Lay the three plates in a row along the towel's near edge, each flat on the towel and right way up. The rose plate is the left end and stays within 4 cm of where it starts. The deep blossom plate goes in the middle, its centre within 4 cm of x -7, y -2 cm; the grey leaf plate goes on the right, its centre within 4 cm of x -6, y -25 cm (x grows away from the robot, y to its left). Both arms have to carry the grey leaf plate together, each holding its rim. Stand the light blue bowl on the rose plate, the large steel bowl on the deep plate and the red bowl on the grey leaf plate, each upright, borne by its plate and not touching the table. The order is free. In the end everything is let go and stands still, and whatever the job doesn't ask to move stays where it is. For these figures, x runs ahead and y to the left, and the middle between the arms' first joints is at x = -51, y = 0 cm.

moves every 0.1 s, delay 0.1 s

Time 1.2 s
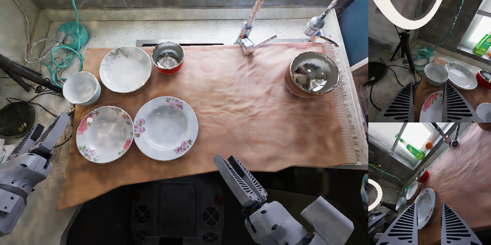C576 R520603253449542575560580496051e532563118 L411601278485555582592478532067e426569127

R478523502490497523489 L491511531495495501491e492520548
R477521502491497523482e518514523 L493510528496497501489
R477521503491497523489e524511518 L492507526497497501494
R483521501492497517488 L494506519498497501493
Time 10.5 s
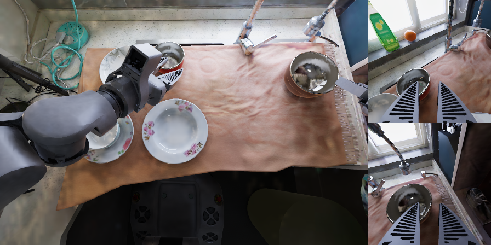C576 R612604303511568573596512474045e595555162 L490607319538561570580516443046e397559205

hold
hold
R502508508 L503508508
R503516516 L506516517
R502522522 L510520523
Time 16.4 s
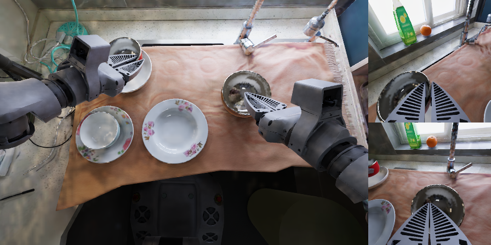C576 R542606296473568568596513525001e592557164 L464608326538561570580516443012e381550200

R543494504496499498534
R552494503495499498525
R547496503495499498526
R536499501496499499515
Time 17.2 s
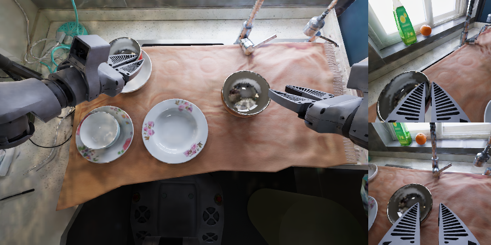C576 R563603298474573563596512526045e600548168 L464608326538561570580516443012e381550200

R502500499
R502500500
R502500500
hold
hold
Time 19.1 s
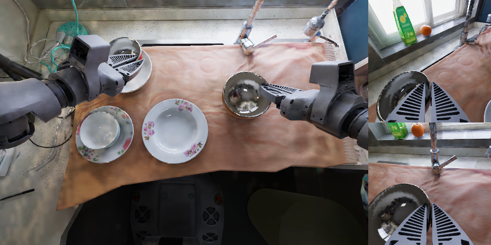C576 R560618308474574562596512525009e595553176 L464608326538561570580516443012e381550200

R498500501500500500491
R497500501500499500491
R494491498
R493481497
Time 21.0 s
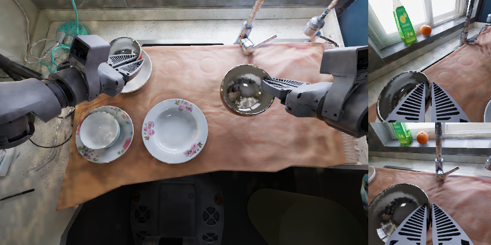C576 R553605306473573562595512527009e595553178 L463608325538561570580516443012e381550199

R456501481500494501491 L491504495
R447504476499493500491 L491507494
R443505474499492500491e495506499 L494512495
R443501476500492501491e496504502 L497515497
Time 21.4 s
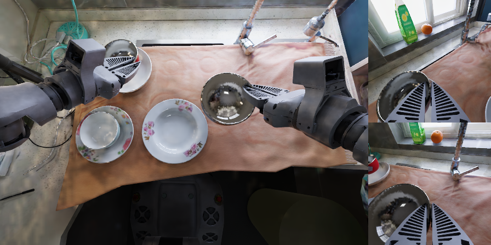C576 R533607296467574559592512537009e592556178 L461610324538560570580515442012e379550198

R446498480501492501491 L497517499
R445498480500492500491 L498516499
R444499479500492500491 L498512499
R443499479501492501491e488508510 L499510499
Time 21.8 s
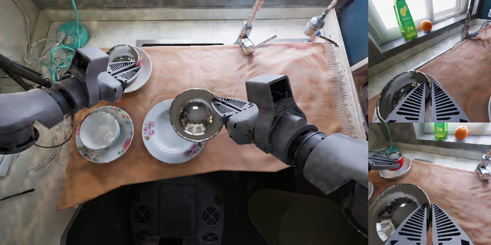C576 R511607288461574555588512546009e589559179 L460615324538561570580515443012e380551197

R459512485500495501491e494505502 L499508500
R477523494501498501491 L500507499
R492523500 L500506499
R495520496 L500506499
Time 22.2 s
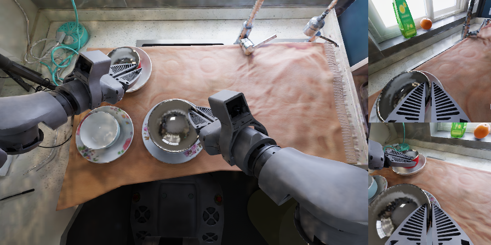C576 R503613285459573554586511550009e586561179 L460617324538561570580515443012e380551197

R498511498499500500530 L499504500500500500528
R498506497499500500530 L500502499500500500528
R499504498499500500524 L499502499500500501523
R499504498499500500505
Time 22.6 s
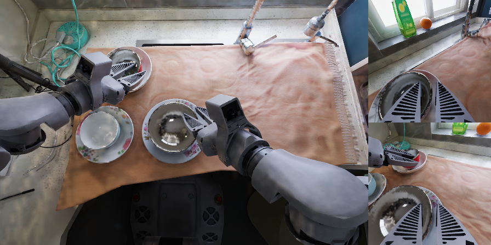C576 R503615285459573554586512550036e586561178 L460618324539560570580515442037e380552196

R499504498
R499504497
R500503498
R500502499
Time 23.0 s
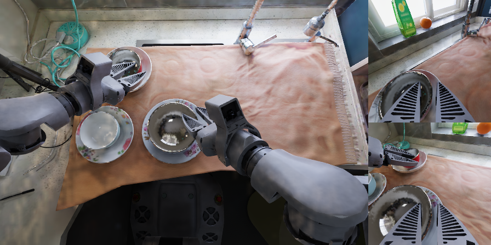C576 R503615285459574554586512549037e586561178 L460618324538561570580516442037e380552196

R500502499
hold
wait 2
R501492500 L502488499
R502483501 L503476498
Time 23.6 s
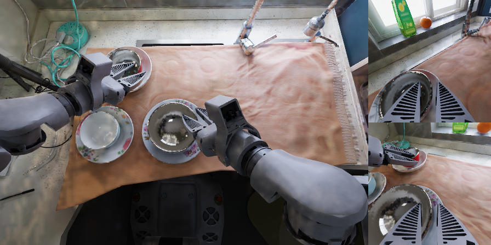C576 R502615284459574553586513549037e586561179 L460616323538561570580516442037e380552196

R503473506 L499467497499497496500
R503471507 L493467496498493493500
R492478519499503504500 L484480492496488488500
R482487530496506508500e485503527 L478490489494484483500
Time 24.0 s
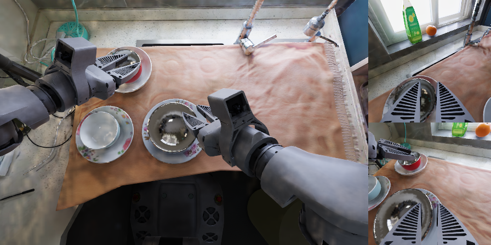C576 R501607287457574552587517547037e583561185 L454603323535558573589504454037e381555190

R475495538494508511495e476505531 L474500487493482481496
R474494547495510512495 L476504486492482481500
R470497546495510512493 L477506486492482481493
R468497544494510513500 L477505487493482481500
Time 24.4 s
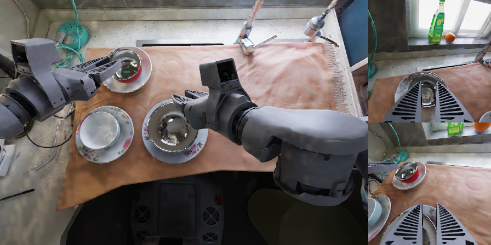C576 R490608303452572550588534534030e572563196 L442603319530557577595477480030e387564179

R468498544493510513495 L477507488493481481495
R468499544493510513500 L477509489493481481500
R469501542494509512500 L478517490494482480500
R471503539495509511500 L477523490494482480500e522512478
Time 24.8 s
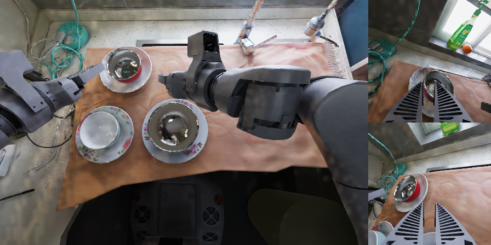C576 R480611316448570549585549520026e561564204 L432606316524557579590456504026e396571171

R478504531496507508500 L480525492495485484500e516508482
R483504523497505507500 L483522494496488489500
R492501514499503504500 L492512497498494494500
R498498507 L499504499499498497500
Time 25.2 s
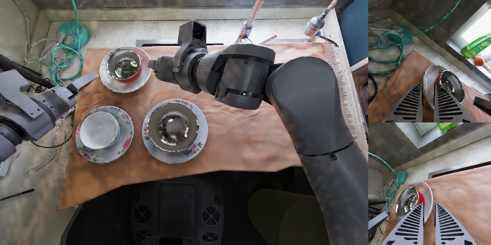C576 R473613325445567550581557512026e553563209 L425614314520558579580444521026e402574165

R500497504
R501497503
R501498503 L500498501
R501498503 L500498501
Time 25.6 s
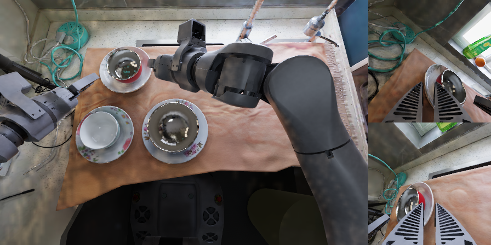C576 R473613325445567550581558511026e552563210 L425614314520558579579443521026e403574165

R501498502
R500498501
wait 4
R494512506 L502512509
R488525512 L503523518
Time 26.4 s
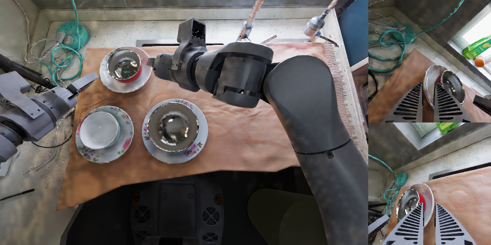C576 R473614327446567551581557512026e551562211 L426615315521558579579442521026e403574167

R483529513 L503525523
R482525515 L503522525
R486517512 L502514520
R490510509 L501507514
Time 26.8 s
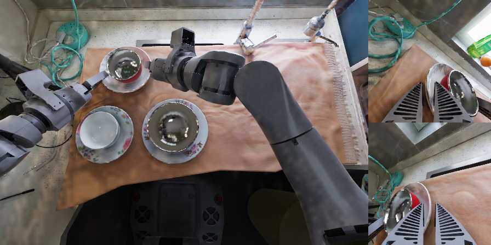C576 R467625332445567551581558511026e546561214 L428625324521558579579442522026e403574172

R495504504500500500474 L500502508501500501474
R497501501500500500474 L500501503500500501474
R498500499500500500491 L501499501501500500492
R498500499500500500492 L502498501501500500493
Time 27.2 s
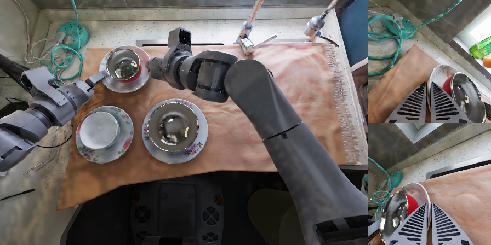C576 R466625333446567551581557511008e544560215 L427626325520558579579443522008e403573174

R499500499500500500492 L502498501501501500493
R499501499500500500492 L502499500
R502493498 L505492499
R505486496 L508484497
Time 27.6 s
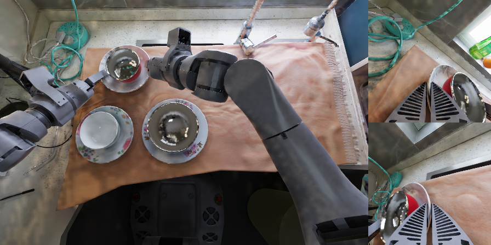C576 R466624333446567551581557511008e544560215 L427625325520558579579443522008e403573174

R506476496 L510474497
R506471496 L509469496
R505468497 L508466498
R505468498 L508466499
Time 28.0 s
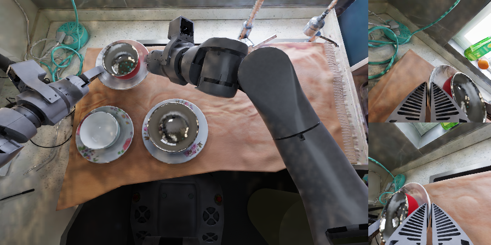C576 R468612331446567551581557511008e546560215 L429613323519558579579443522008e405574174

R503480499 L507479500
R501492500e496500501 L505491501
Re495500500 L504497500
L503498500
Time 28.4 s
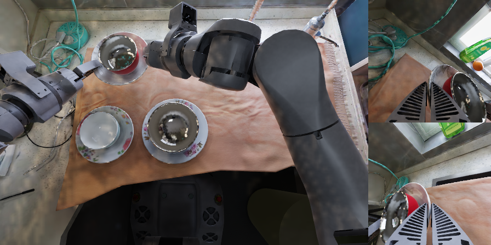C576 R469609331446567551581557512008e547560215 L430609324520558579579443522008e406574175

L503498499
L503498499
L503498500
L504499500
L503499500
L503499500
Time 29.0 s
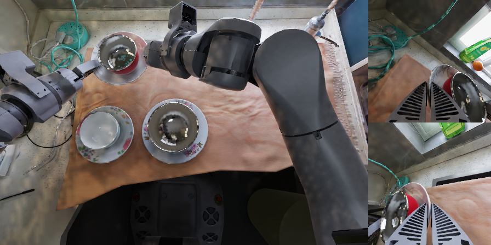C576 R470608331446567551581557511008e548560214 L431609323520558579579443522008e408575176

L503499500
L503499500
L503499500
R516498494500501500492 L518496496
R532495489500502500492 L533493493500503499493
R548497497499503500492 L550494502500504499493
R556500506499504500492 L558497513500505499493
R560500514500505500492 L562497522500505499493
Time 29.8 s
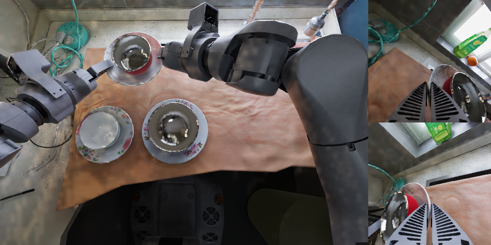C576 R486607331448567553582557508008e555561212 L446608324523558578580443518008e412575179

R560500516500505500492 L561497524500505499493
R561500509500504500492 L562496517501505499493
R561499502500504500492 L563495510501504499493
R561500489500503500492e527502482 L562497495500504500493
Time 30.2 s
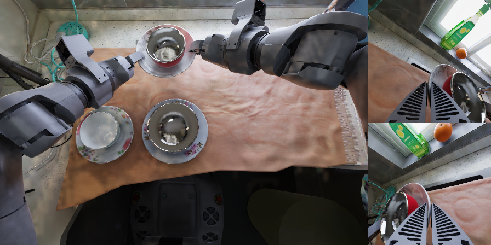C576 R513607334452567557582557502009e567559208 L473607330529558576581443513008e422575186

R559501479500503500492e529504474 L561497485500504500493
R553504467 L555499473
R550505460500502500492 L552501465500502499493
R546505454 L548501459
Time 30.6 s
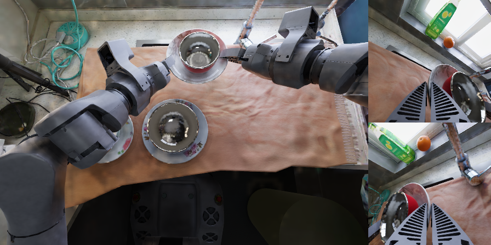C576 R534606322453566559582558500009e579559195 L495606320531557576582443510009e430576182

R543506451 L545502455
R540506448498500499492 L542503452499501499493e510504469
R538507447 L540503450e508503468
R537508446499500499492 L538503450
